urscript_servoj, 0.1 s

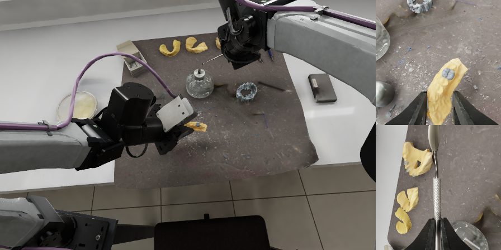R joints 34 129 108 -36 12 88, 488 -25 118, 56 11 -82, -69 -49 -53, 5. L joints -34 90 28 20 16 14, 276 69 64, 44 -63 -64, -82 -57 0, 23. Camera 53 -2 566, 41 12 -90, 15 -99 -7
servoj([0.5970, 2.2509, 1.8809, -0.6370, 0.2163, 1.5444]) # right
rq_move(241) # right
servoj([-0.5901, 1.5642, 0.4884, 0.3441, 0.2812, 0.2501]) # left
rq_move(190) # left

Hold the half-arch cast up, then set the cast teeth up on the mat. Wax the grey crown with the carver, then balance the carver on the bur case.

servoj([0.5298, 2.1749, 1.7911, -0.6677, 0.2272, 1.4817]) # right
rq_move(255) # right
servoj([-0.5916, 1.5654, 0.4877, 0.3413, 0.2776, 0.2494]) # left
rq_move(255) # left
